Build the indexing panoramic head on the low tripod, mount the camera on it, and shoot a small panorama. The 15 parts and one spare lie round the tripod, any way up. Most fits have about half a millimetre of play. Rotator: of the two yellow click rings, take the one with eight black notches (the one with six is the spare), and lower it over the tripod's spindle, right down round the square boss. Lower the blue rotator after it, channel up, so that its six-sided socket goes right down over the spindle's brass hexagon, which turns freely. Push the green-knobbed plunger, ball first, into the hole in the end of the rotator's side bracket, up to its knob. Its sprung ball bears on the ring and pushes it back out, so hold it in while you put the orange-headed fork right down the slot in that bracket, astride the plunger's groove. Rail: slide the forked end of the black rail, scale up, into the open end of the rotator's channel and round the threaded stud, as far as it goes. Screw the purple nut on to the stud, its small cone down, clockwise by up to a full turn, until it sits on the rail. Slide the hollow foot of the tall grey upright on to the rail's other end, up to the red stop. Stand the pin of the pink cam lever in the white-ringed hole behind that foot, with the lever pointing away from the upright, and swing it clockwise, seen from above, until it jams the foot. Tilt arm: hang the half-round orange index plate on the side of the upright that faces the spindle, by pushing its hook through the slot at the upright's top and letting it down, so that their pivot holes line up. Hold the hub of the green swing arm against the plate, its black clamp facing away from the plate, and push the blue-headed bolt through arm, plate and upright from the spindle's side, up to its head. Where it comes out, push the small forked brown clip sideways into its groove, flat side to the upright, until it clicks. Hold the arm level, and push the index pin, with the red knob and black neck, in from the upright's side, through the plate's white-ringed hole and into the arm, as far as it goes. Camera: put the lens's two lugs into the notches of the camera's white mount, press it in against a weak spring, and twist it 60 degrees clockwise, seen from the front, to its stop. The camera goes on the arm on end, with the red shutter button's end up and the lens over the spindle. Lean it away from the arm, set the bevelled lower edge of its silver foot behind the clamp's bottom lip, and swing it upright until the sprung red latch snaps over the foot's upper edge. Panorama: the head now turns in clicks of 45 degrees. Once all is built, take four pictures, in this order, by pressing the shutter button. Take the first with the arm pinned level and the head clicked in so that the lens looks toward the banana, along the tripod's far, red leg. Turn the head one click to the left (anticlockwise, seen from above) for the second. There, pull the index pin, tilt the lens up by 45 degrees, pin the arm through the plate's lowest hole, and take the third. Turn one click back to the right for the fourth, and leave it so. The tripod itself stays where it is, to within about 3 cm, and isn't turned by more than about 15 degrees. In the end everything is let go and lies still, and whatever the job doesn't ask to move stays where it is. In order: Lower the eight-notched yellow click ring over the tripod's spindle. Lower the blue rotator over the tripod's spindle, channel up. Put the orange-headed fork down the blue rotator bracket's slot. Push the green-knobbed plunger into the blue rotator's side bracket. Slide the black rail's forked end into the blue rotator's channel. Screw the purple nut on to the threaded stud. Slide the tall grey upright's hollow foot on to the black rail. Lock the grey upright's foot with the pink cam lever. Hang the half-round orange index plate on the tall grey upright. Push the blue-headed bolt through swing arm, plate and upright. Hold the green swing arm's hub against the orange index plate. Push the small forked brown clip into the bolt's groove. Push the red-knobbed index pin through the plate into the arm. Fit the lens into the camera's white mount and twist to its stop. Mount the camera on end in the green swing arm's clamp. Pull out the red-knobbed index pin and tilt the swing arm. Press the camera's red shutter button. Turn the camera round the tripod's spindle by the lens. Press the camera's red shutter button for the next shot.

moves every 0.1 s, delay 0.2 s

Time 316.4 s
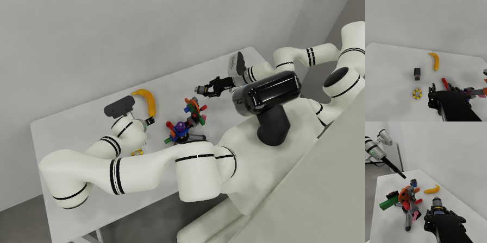C556 R524711428426565518519495598035e634635411 L462714389499582557589475538045e443624298

R512510501496508494490 L479505515491499503500
R515512502496509493490 L474513511487499503500
R514512502496508494490 L476509513489498502500
R512511501497508494490 L483510512491498501500
R511509502497508495490 L485513509491499501500
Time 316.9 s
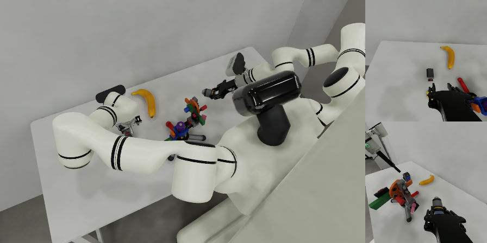C556 R532717430438575523535500594035e633637411 L448721392491593536589491544045e444621317

R508507501498506496490 L488512508492500501500
R507506502499505496490 L491510507494500501500
R504504500500503497490 L494507504496499500500
R504503501500503498490 L497508503
R504503501499503498490 L499508502
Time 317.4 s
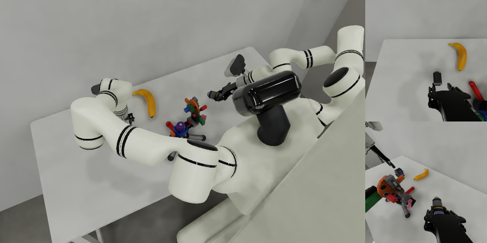C556 R538721430448581527547501588035e631639411 L440727396489597523589500546045e448624329

R504504502499503498490 L500508502499500500500e503502506
R503503502500503498490 L499508501e503501506
R504503502500503498490 L500506504
R503503501500503498490 L500506503
R502502501 L499505501
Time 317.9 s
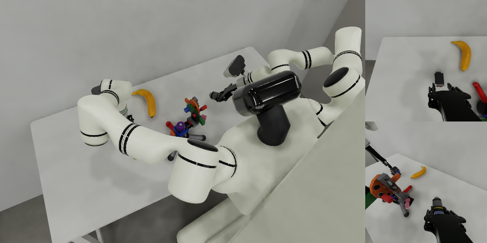C556 R540723430452583528552501586035e630640411 L439731396488597521588500547045e449627332

L500503500
hold
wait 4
L499503501
L498506502
L499505501
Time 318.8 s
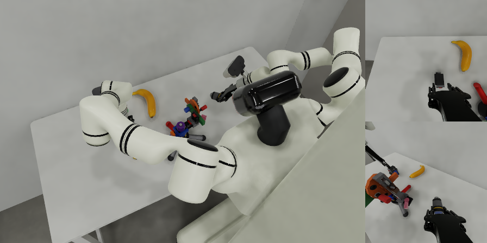C556 R541723431454584529554500584035e629641412 L439732397489597521588500547045e450628333

L501505501
L500506501
L500505501
L499505501
L499506501
